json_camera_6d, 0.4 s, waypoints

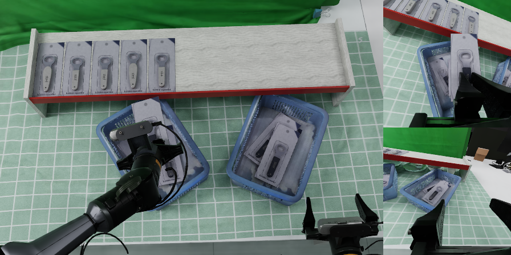R 317 168 881, 2 -73 69, 99 -10 -14, 100. L -89 39 912, 1 -31 95, 96 -27 -10, 20. Camera 1024, 0 -35 -94
{"right": {"position": [0.317, 0.168, 0.881], "rotation": [-0.167, -0.681, -0.713, 0.986, -0.098, -0.137], "gripper": 0.100}, "left": {"position": [-0.089, 0.039, 0.912], "rotation": [-0.283, -0.913, -0.293, 0.959, -0.266, -0.097], "gripper": 0.020}}

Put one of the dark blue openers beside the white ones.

{"right": {"position": [0.318, 0.168, 0.880], "rotation": [-0.169, -0.681, -0.713, 0.985, -0.099, -0.139], "gripper": 0.100}, "left": {"position": [-0.090, 0.033, 0.903], "rotation": [-0.295, -0.902, -0.317, 0.955, -0.274, -0.109], "gripper": 0.015}}
